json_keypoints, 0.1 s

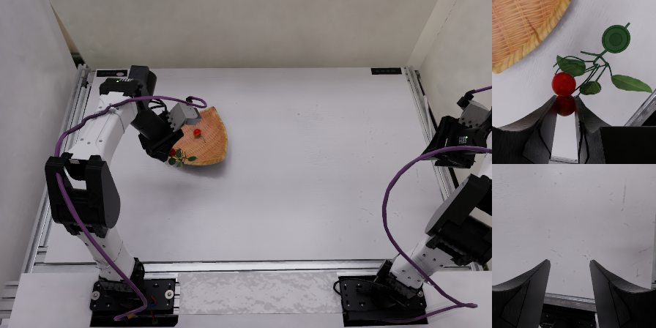R 297 -436 181, 49 24 -84, -15 -93 -35, 45. L 330 242 149, 7 -35 -93, -90 -42 9, 20. Camera -183 24 963, 51 0 -86, 0 -100 -1
{"right": {"points": [237.8, -464.3, 281.2, 301.8, -405.6, 192.2, 292.3, -466.0, 169.4]}, "left": {"points": [321.3, 284.4, 260.5, 312.1, 233.6, 150.4, 348.5, 250.4, 146.9]}}

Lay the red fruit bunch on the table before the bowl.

{"right": {"points": [237.8, -464.5, 281.2, 301.9, -405.5, 192.3, 292.3, -466.6, 169.3]}, "left": {"points": [275.4, 300.5, 253.0, 285.5, 253.6, 142.2, 309.2, 268.2, 141.7]}}
